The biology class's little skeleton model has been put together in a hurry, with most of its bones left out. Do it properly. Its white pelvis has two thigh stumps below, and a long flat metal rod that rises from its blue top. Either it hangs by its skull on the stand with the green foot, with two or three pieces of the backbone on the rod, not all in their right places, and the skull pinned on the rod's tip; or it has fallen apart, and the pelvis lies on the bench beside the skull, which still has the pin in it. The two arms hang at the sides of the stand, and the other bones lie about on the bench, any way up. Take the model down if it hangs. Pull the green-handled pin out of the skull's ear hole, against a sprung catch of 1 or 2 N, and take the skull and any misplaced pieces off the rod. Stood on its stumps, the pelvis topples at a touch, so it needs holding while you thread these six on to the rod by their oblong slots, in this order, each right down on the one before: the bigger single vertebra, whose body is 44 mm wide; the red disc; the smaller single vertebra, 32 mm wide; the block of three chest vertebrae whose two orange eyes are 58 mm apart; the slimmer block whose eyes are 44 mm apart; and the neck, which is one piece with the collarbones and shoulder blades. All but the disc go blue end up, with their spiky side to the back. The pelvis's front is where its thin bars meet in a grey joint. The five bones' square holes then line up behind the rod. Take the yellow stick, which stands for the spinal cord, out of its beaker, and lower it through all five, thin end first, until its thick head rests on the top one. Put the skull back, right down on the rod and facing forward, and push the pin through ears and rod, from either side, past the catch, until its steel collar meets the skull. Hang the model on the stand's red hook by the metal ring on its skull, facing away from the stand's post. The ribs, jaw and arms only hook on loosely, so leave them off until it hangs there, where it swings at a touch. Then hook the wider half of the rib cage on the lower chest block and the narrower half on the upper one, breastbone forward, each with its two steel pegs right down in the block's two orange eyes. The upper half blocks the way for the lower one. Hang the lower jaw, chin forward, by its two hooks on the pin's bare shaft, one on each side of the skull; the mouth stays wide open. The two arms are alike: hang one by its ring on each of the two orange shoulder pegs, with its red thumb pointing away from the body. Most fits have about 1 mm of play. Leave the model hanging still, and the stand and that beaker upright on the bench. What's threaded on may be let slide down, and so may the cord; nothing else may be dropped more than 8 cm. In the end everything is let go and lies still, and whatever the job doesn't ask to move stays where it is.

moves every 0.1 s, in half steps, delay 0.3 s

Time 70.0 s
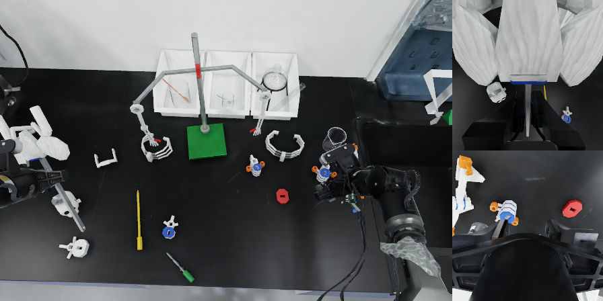C563 R571687324485592536411503455047 L406655318513582556597479509005

R505508534512508515500
R497510535512508515500
R495514536510508515500
R497518537510508515500
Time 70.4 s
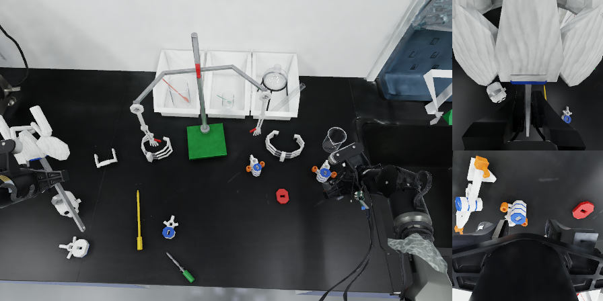C563 R576689326483591538412503454047 L406655318513582556597479509005

R498518538510510515500
R499518536512510515500
R496512534512510515500
R493508530510510515500
